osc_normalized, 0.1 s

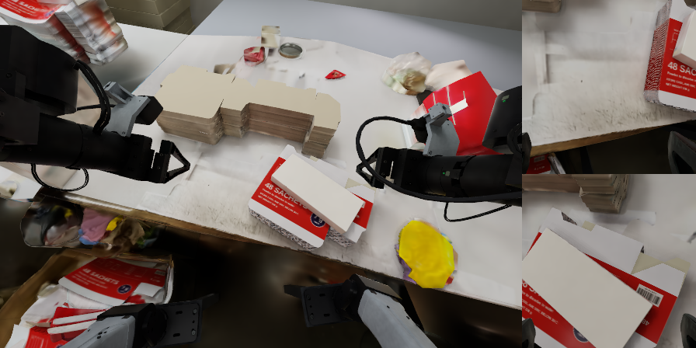R 232 -279 249, 56 8 -82, -14 -97 -19, 98. L 288 160 248, 38 -39 -84, -40 -89 23, 98. Camera 68 1 551, 50 -9 -86, -10 -99 5

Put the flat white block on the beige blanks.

[-0.030, 0.006, -0.044, 0.050, -0.028, -0.026, -1.00, 0.018, -0.109, -0.049, -0.058, -0.004, -0.098, -1.00]
